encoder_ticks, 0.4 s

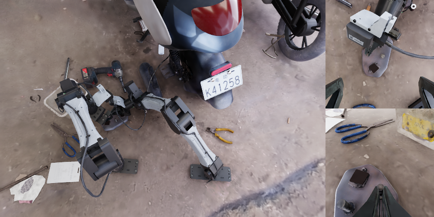R joints 50 143 104 -7 -54 -40, 268 303 47, -36 83 -42, 92 40 0, 7. L joints 37 71 66 -77 23 71, 211 304 188, 34 -23 -91, -60 -80 -1, 98. Camera -149 18 952, 46 1 -89, 7 -100 2
2618,3675,3235,1967,1432,1593,7,2464,2851,2800,1168,2309,2861,98

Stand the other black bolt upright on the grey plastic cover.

2621,3678,3225,1966,1435,1595,28,2464,2851,2800,1168,2309,2861,98
